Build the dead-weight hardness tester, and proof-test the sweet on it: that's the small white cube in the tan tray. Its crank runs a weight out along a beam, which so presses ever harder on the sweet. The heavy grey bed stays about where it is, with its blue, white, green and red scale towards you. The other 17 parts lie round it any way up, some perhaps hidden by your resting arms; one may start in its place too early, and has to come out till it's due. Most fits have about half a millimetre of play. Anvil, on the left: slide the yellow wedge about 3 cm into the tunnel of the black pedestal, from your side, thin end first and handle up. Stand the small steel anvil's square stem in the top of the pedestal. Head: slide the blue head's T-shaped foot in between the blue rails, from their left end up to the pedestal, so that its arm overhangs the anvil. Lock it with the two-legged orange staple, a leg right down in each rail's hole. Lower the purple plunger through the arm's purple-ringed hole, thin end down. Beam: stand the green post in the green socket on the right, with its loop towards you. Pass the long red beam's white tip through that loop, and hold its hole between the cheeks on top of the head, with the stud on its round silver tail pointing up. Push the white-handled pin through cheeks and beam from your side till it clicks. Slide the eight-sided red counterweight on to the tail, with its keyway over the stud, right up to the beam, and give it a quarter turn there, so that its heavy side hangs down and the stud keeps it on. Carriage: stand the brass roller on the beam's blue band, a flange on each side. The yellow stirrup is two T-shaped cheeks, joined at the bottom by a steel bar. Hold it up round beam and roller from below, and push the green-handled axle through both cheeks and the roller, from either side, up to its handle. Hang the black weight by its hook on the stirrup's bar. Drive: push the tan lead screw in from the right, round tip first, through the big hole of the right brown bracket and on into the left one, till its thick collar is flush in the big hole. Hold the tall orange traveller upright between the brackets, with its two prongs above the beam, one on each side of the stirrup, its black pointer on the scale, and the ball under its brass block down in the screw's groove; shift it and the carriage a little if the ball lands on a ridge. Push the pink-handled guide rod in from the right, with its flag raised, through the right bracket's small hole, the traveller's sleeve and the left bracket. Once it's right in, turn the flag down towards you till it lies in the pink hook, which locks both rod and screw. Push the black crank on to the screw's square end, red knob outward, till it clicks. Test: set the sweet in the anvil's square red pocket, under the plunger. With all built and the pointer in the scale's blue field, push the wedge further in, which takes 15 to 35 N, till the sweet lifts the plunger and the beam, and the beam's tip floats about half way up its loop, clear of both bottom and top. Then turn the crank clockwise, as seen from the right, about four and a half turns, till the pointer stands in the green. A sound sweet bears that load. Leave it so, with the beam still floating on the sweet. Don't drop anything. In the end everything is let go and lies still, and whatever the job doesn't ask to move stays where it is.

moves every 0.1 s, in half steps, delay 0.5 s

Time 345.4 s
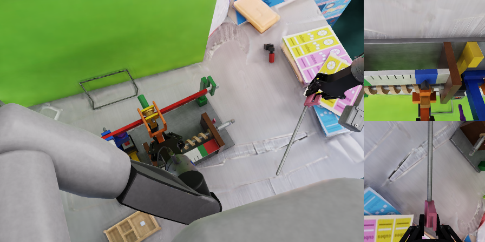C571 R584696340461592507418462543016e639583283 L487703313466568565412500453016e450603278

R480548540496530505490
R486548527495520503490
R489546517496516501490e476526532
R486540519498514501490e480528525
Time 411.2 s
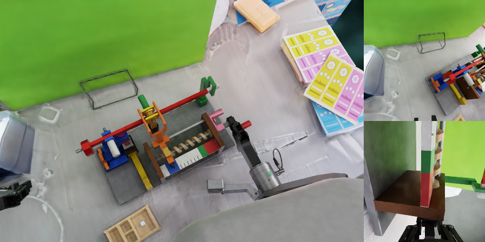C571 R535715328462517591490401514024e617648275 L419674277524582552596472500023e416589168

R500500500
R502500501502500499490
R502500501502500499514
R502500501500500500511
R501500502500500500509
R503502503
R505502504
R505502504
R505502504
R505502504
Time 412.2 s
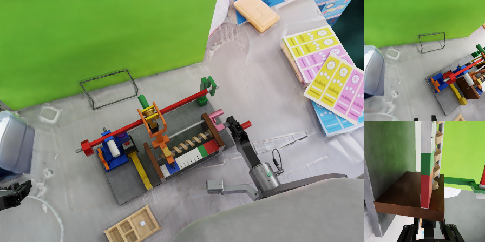C571 R535715327462516591491401513034e617648274 L419674277524582552596472500023e416589168

R505502504
R505502504
R505500504
R503500503
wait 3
R514494475
R524490447
R526490435496500499500
R521484437494498500500
R498454464483492501488e549460498
R477428487472486502488e553434526
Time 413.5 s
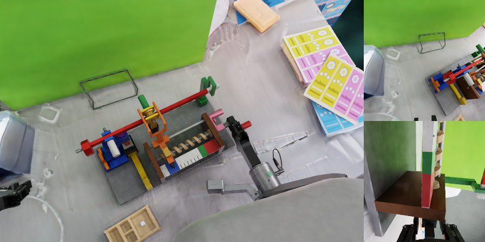C571 R536714326462515591490401512034e618648273 L419674277524582552596472500023e416589168

R460414503469486505492
R447420503469484505500
R437444494469482505500
R434466484469482505500
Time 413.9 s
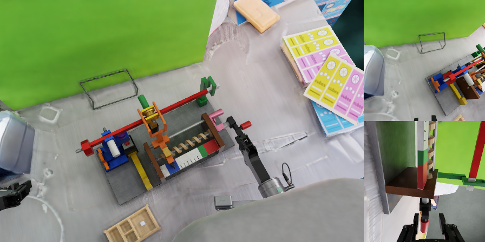C571 R538711315459522589489402519030e623643272 L419674277524582552596472500023e416589168

R432478476469482505500
R433482474469482505500
R458486487482490503500
R456488485482490503500
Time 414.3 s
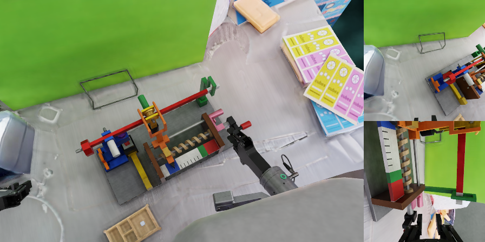C571 R528698313450542576488410542022e629632280 L419674277524582552596472500023e416589168

R445496469470486504500
R433486466469484505500
R436488462469482505500
R438490457469482507500
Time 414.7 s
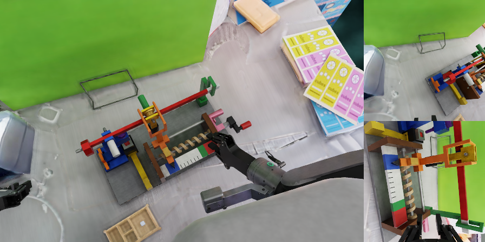C571 R517695308441554560484420558022e628628286 L419674277524582552596472500023e416589168

R444494458469484505500
R468496476482490503500
R468496474482490503500
R462504453472486502500
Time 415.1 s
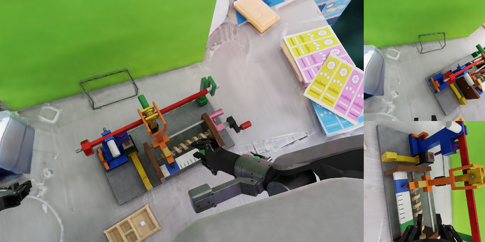C571 R506696299435566537477436574022e624628290 L419674277524582552596472500023e416589168

R469498472482492503500
R469502470482492503500
R460508451472486504500
R470504468480490503500
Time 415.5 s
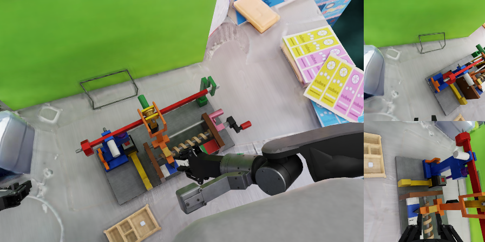C571 R498696291431570518471451582022e620629293 L419674277524582552596472500023e416589168

R478518475480490503500e476506512
R475534457472486502500
R485530475483490501500
R490538478485492502500
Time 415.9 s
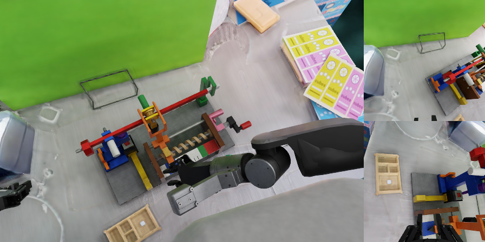C571 R491697281428570498465466587022e616631295 L419674277524582552596472500023e416589168

R493556469477490501500
R495564467477490499500
R499538483488494499500
R500532485490496499500
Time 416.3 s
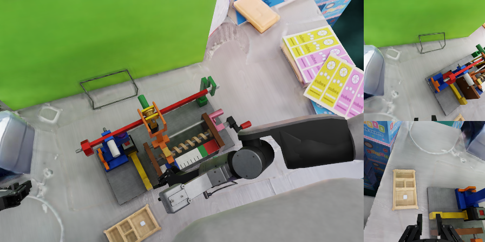C571 R486701275428567483458478588022e611634297 L419674277524582552596472500023e416589168

R498532485489496501500
R501538484489496501500
R500530485489496501500
R501524488492496500500
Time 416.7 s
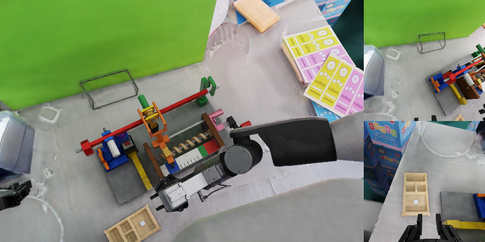C571 R485711270429564470453489587022e607637296 L419674277524582552596472500023e416589168

R499518489494496500500
R499516489
R500516492496498499500
R500514492494498500500
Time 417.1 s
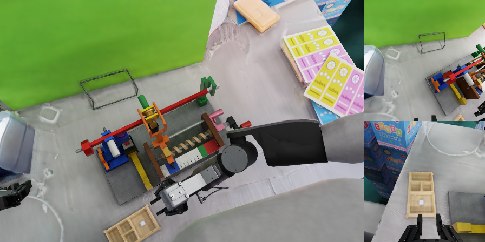C571 R485717268429560463450495586022e604640295 L419674277524582552596472500023e416589168

R498514491
R500512492496498499500
R500506494
hold
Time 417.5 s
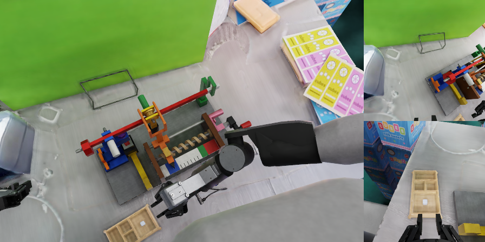C571 R485720267430559459448497585022e602642295 L419674277524582552596472500023e416589168

hold
hold
R483512489
R470524481
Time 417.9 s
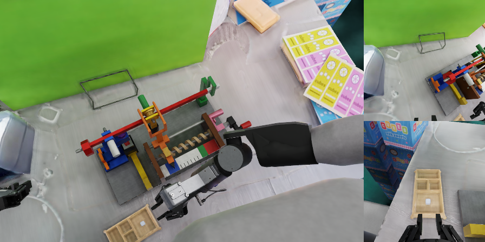C571 R485722266431558457447500585022e600643295 L419674277524582552596472500023e416589168

R469526476
R477522481
R480518484
R483514487
R489510488
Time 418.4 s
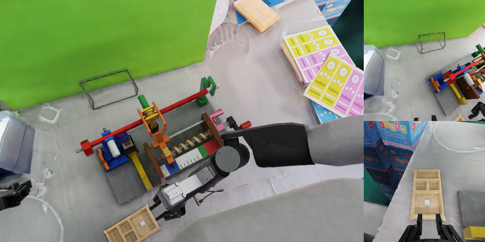C571 R482724264431558457447500585022e598644294 L419674277524582552596472500023e416589168

R492508491
R492510491
R492510493
R492508491
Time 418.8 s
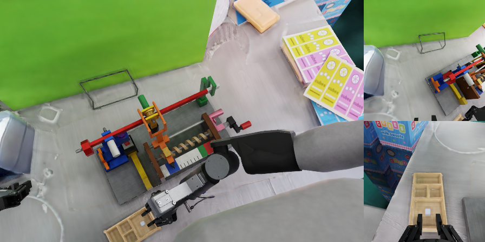C571 R477728261431558457447500585022e593647293 L419674277524582552596472500023e416589168

R492508491
R496506493499500502495
R499504496499500502495
R502504499500500500494
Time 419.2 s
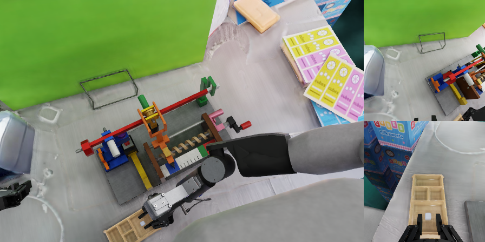C571 R476729260431558457447500585022e590648292 L419674277524582552596472500023e416589168

R501502498500500500494
R501500498500500500494
R501500498500500500495
hold
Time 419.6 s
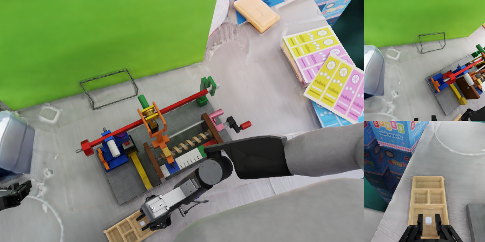C571 R475730259430557457447500585018e589649291 L419674277524582552596472500023e416589168

hold
hold
hold
hold
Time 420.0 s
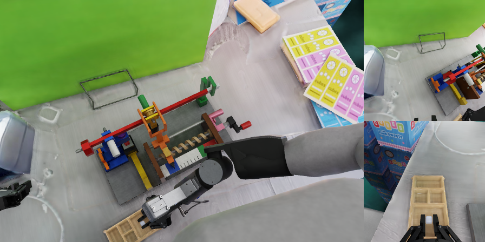C571 R475730259430557457447500585011e589649291 L419674277524582552596472500023e416589168

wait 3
R500478500
R499454502
R497428516504502499500
R498418529509504497500
R496404543514506494500
R497396553517508492500
R494398557517508491500
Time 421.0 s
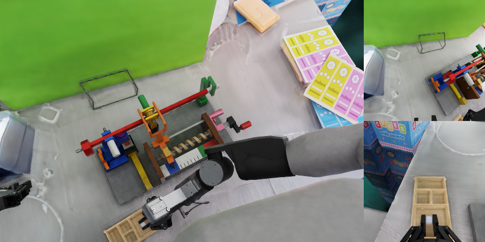C571 R475726258431558457447501585011e591648292 L419674277524582552596472500023e416589168

R494408555516510488500
R488440553515514484500
R487472550513518479500e462484522
R483488530509522478500
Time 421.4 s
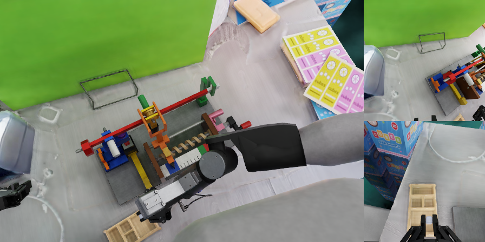C571 R475709266433566465451496587011e595641298 L419674277524582552596472500023e416589168

R480494519507524477500
R480498503503524476500
R482502499503526476500
R481502494502526478500
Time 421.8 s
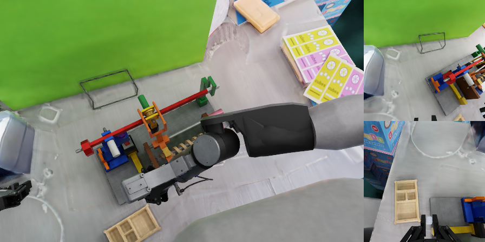C571 R475699277441578479460494592011e593637302 L419674277524582552596472500023e416589168

R481504492502528478500e418462530
R488506513511532476500e415450533
R487508515514534475500e415478506
R489508516515538477500e424496490
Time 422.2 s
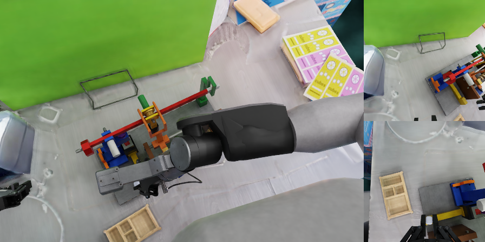C571 R473699281455589495478494597011e582639302 L419674277524582552596472500023e416589168

R487508509513540483500e431498486
R489506509514538496500
R490504514513532504500
R497504516511530512500e496492505
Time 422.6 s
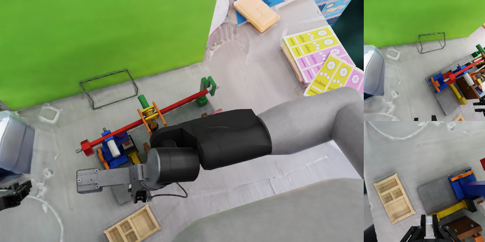C571 R471700281466594504496494600011e569639302 L419674277524582552596472500023e416589168

R497500516511528518500e505486512
R500494529515526521500
R502498528513528520500
R506504521511528520500
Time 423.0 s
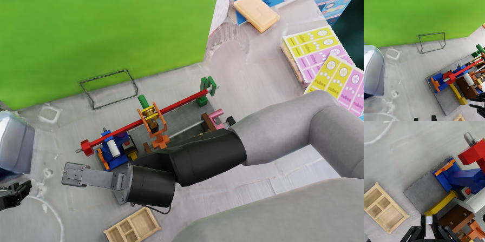C571 R469701285474594522524484596011e561638300 L419674277524582552596472500023e416589168

R504504520513526520500
R502504530516524524500
R499504533516522524500
R503518526512522524500
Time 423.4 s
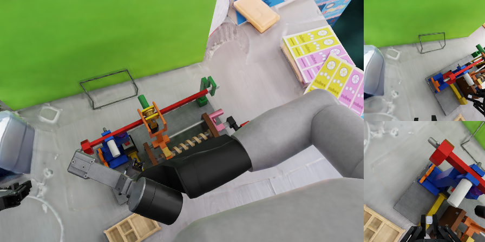C571 R468700290466586538547481586011e561637302 L419674277524582552596472500023e416589168

R499518531513522525500
R505530526511522526500e451472496
R499524531515518527500
R501518517508510515500
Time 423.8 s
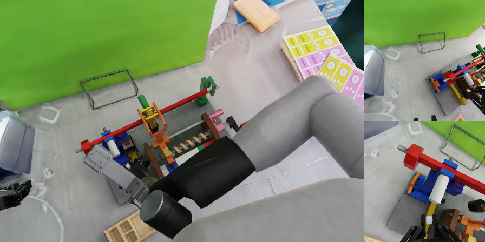C571 R469702294461577551566485573011e558632304 L419674277524582552596472500023e416589168

R497514516506506508500e483502489
R494512519505510512500e495518488
R495516517505508510500
R498512508503504505500
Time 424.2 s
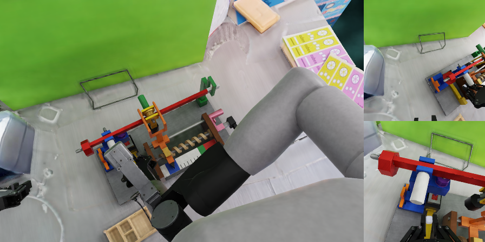C571 R469707300456563564580495560011e551627304 L419674277524582552596472500023e416589168

R498508508e523530492
R493506508e531534493
R500512513
R497508512
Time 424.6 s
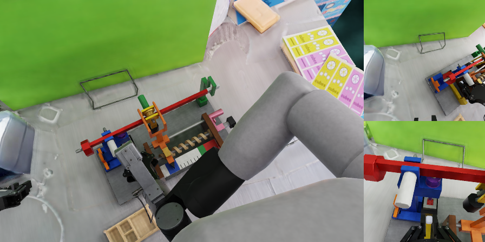C571 R469710303456558569583498555011e549629302 L419674277524582552596472500023e416589168

R496506513
R497506512e521524492
R498504508e521524492
R506508502
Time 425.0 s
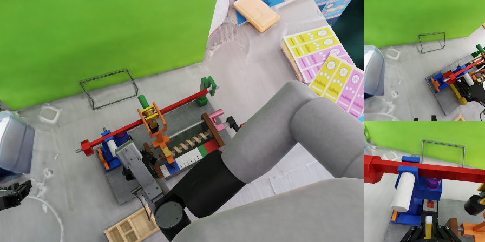C571 R468711305455557569583499555011e552633301 L419674277524582552596472500023e416589168

hold
hold
hold
hold
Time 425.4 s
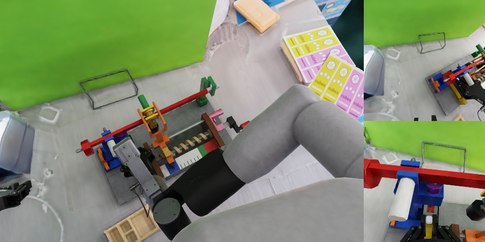C571 R467712306455557569583499555011e553635300 L419674277524582552596472500023e416589168

R496498505
R493498510
R494500515
R492498514e513516491
R494498513e518522489
R502508507
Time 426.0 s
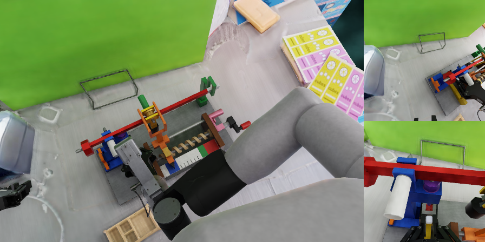C571 R467712307455557569584499555011e555636300 L419674277524582552596472500023e416589168

R500508506
R496504505
R496502505e509516490
R494500505e514520488
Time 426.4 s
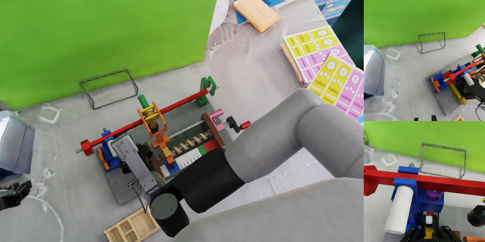C571 R465712309455557569583499555011e556638299 L419674277524582552596472500023e416589168

R500504508
R499502510
R497502510
R495502509e507512490
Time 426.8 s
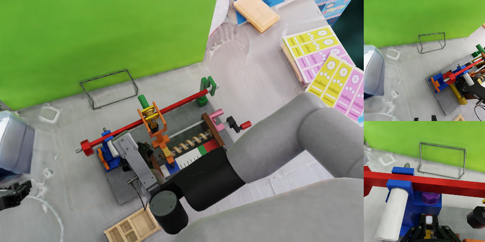C571 R464712310455557569583499555011e557639298 L419674277524582552596472500023e416589168

R496500505e507512490
R502504501
hold
hold
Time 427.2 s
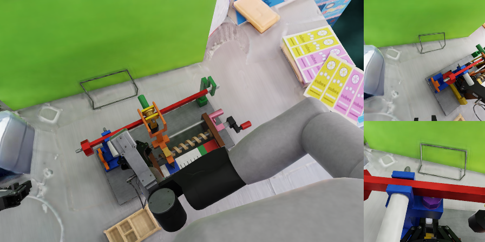C571 R464713312455557569584499555011e559642297 L419674277524582552596472500023e416589168

hold
R502502501
hold
R502504501e510516488
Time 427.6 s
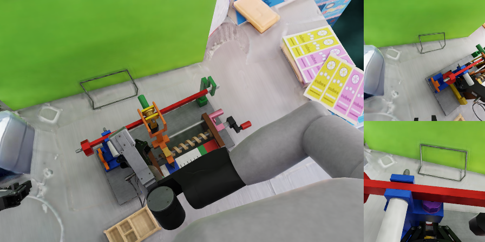C571 R464713312456557569584499555011e560643296 L419674277524582552596472500023e416589168

Re511518484
R504508499
hold
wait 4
R500500500
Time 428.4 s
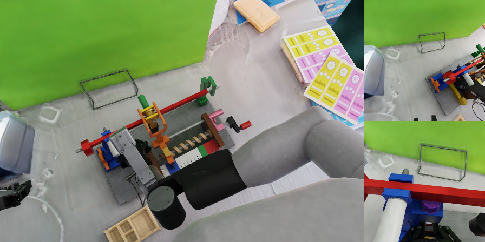C571 R463713313455557569584499555011e562645295 L419674277524582552596472500023e416589168

R499500502499500502500
R499500502499502502507
R499500502500502500507
R498498499500500500505
hold
Re506506495
Re506506495
hold
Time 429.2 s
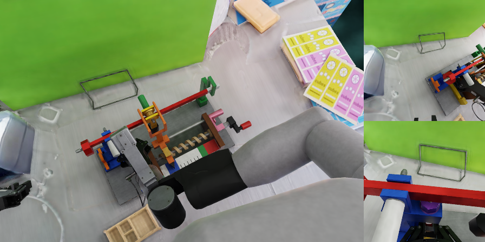C571 R463713313455557569584500554016e562645294 L419674277524582552596472500023e416589168

hold
hold
hold
R508488486
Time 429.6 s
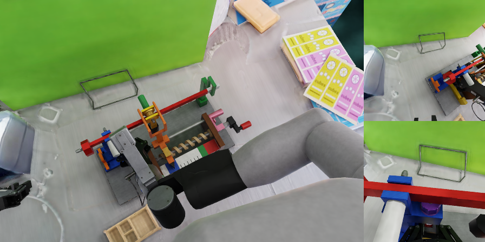C571 R463713313455557569584499554017e562646294 L419674277524582552596472500023e416589168

R519476472
R521474464
R520472466e526516491
R510484480e520516489
R507500490
hold
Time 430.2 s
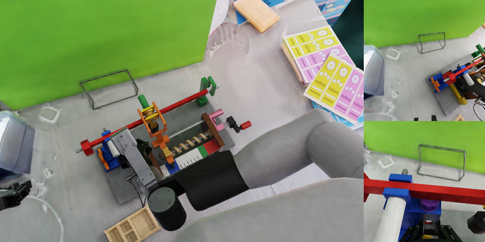C571 R465711310456557569584500554017e564646294 L419674277524582552596472500023e416589168

hold
hold
hold
R492508512
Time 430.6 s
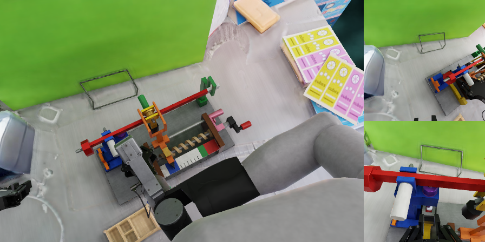C571 R468708306455557569584500555017e567648293 L419674277524582552596472500023e416589168

R487516521
R490512518
R490508514e505514485
R488508513e506516481
R495516511
R495510509
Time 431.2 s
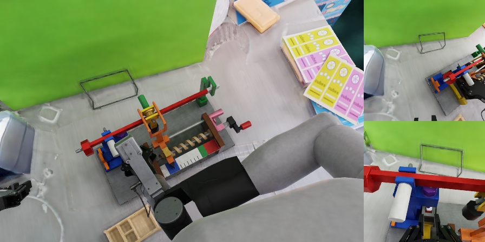C571 R467709308455557569584500555017e567648292 L419674277524582552596472500023e416589168

R493506508
R491508508e502512486
R494506507e505514483
R498508501
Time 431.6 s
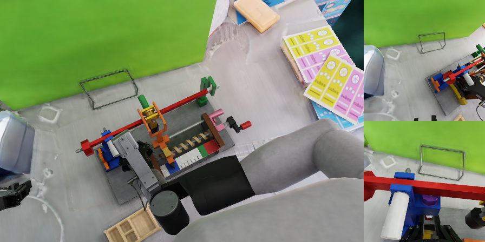C571 R465711311455557569584500555017e567650291 L419674277524582552596472500023e416589168

R496508505
R496504505498500499495
R498502501498500501495
R496500499499500502494
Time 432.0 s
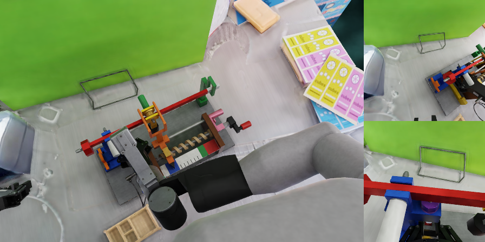C571 R464712312455557569584500555017e567651289 L419674277524582552596472500023e416589168

hold
hold
hold
hold
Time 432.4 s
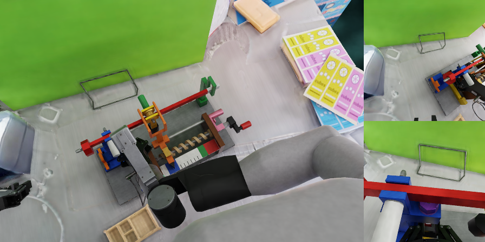C571 R463713313455557569584500555013e567652288 L419674277524582552596472500023e416589168

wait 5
R502500499
hold
R503500497
R503500497
Re508510488
Re505510489
hold
hold
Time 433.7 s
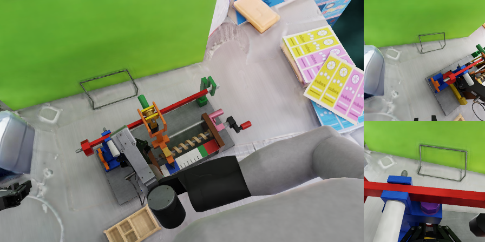C571 R463713313455557569584500554011e567652288 L419674277524582552596472500023e416589168

hold
R499498502
hold
R499500502500500500507
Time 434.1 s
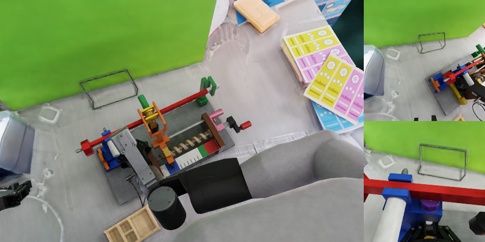C571 R464713312455557569584500555011e568653287 L419674277524582552596472500023e416589168

R499500502500500500507
R499500502500500500505
hold
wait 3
R508488486
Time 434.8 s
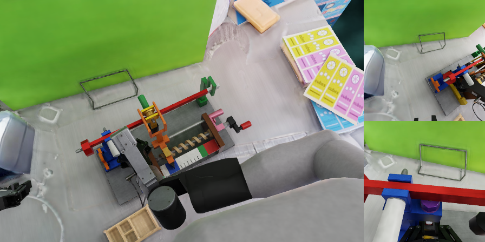C571 R464713312455557569584501555017e568653287 L419674277524582552596472500023e416589168

R518476474
R522472463e528516481
R522474461e531520474
R516490474
R505498489
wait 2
